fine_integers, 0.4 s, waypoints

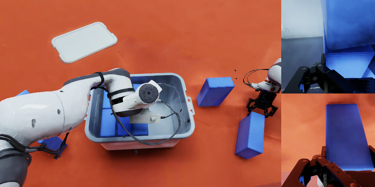R 497 -652 114, -58 25 -78, -40 -92 0, 71. L 524 4 217, 43 10 -90, -7 99 8, 71. Camera 66 -9 980, 56 1 -83, 2 -100 0
49650,-65229,11407,-27815,5798,9865,7099,52428,374,21660,-756,26873,1310,7101

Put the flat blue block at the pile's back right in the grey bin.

49623,-64837,21423,-27883,5722,9612,3086,52391,252,22259,-755,26879,1308,8601
